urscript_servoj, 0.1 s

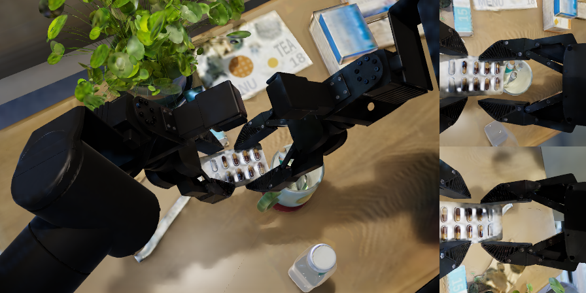R joints 73 -116 -46 -125 -65 19 12, 371 -94 182, 15 63 -77, 97 -24 -1, 59. L joints -53 27 -67 -112 -1 57 -69, 380 -55 184, -11 -49 -87, -97 23 0, 59. Camera 161 68 882, 33 -18 -92, -48 -88 0
servoj([1.2743, -2.0324, -0.8081, -2.1824, -1.1393, 0.3247, 0.2029]) # right
rq_move(116) # right
servoj([-0.9277, 0.4777, -1.1652, -1.9581, -0.0189, 0.9996, -1.1976]) # left
rq_move(116) # left

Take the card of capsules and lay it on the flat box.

rq_move(136) # right
servoj([-0.9281, 0.4779, -1.1654, -1.9581, -0.0175, 0.9993, -1.1973]) # left
rq_move(51) # left
